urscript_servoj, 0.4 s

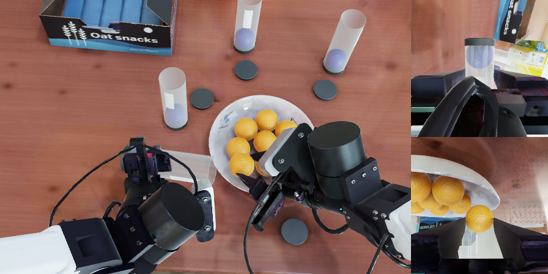R joints 31 87 33 12 -16 -16, 282 -57 67, 44 65 -62, -83 56 0, 36. L joints -62 83 39 -4 -46 44, 270 80 103, 84 -4 -53, 54 9 84, 41. Camera -3 6 741, 44 1 -90, 4 -100 1
servoj([0.5454, 1.5153, 0.5821, 0.2126, -0.2872, -0.2746]) # right
rq_move(149) # right
servoj([-1.0817, 1.4573, 0.6776, -0.0619, -0.7947, 0.7714]) # left
rq_move(135) # left

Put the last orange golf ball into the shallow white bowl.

servoj([0.5458, 1.5436, 0.5801, 0.2559, -0.2804, -0.2689]) # right
rq_move(113) # right
servoj([-1.0536, 1.3841, 0.6307, 0.0335, -0.5197, 0.6214]) # left
rq_move(255) # left
